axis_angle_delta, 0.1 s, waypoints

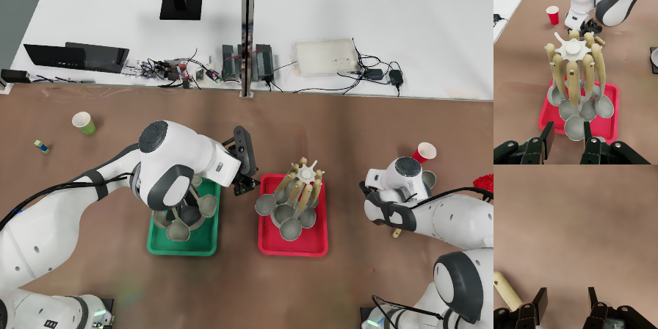R 438 -535 85, 4 -17 -98, 91 41 -3, 50. L 368 -37 447, 13 -58 -81, -98 -18 -2, 37. Camera 25 -16 1267, 42 0 -91, 4 -100 2

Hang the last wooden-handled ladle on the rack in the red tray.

right position: -1.3 -4.3 -1.1; rotation: -0.01 -0.15 0.99 13.4; gripper: 5.0
left position: 0.0 0.1 0.0; rotation: -0.16 0.72 -0.67 0.3; gripper: 3.7
